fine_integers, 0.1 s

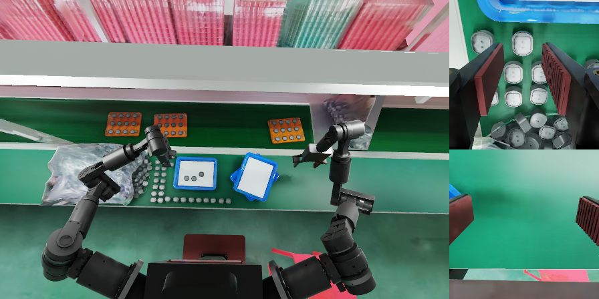R 440 -441 138, -1 0 -100, -2 -100 0, 86. L 473 230 61, 1 1 -100, -100 0 -1, 34. Camera 47 -41 1286, 38 -1 -93, 2 -100 2
44013,-44079,13756,31397,-300,-125,8560,47349,23031,6064,-22113,22127,11,3444

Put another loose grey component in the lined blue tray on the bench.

44005,-44057,13759,31403,-288,-127,8560,47288,22921,4569,-22348,22002,-80,3532
